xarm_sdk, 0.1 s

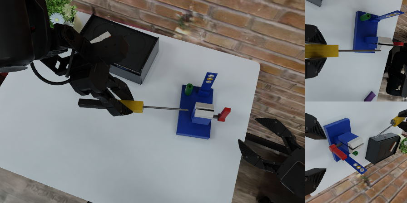R 423 -150 149, 51 64 -57, 85 -28 44, 61. L 371 167 155, 3 -48 -88, -96 -27 11, 27. Camera 174 15 771, 35 14 -93, 38 -93 0
right.set_servo_cartesian([423.4, -149.5, 149.4, 142.5, -43.9, 99.6])
right.set_gripper_position(483)
left.set_servo_cartesian([371.4, 166.8, 155.3, 172.7, -27.9, -70.6])
left.set_gripper_position(212)

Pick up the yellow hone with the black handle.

right.set_gripper_position(472)
left.set_servo_cartesian([412.5, 162.0, 187.0, 168.5, -28.8, -49.6])
left.set_gripper_position(0)
